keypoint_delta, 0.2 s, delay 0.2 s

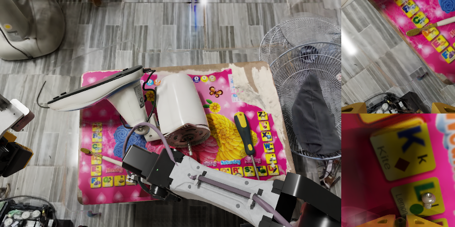R 2 725 55, 3 100 0, 23 0 97, 6. L -303 506 109, 21 94 26, 80 -1 -60, 40. Camera 739, 0 94 33, 100 0 0

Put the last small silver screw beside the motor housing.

R500499498495501490501500514 L500500500496500503504500497
